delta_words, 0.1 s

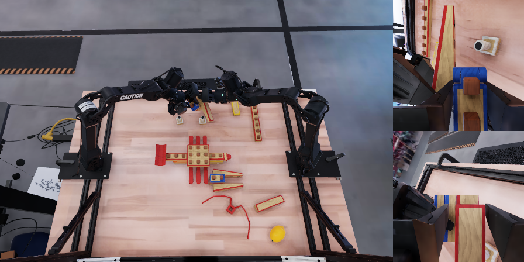R 28 907 591, -80 53 28, 60 69 40, 42. L -10 918 561, 71 70 8, -68 71 -19, 31. Camera 1024, 0 91 42, 100 0 0

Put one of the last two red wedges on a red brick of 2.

R down 2 near 3 cw 1 open 1 L left 1 down 2 tipaway 0 close 31
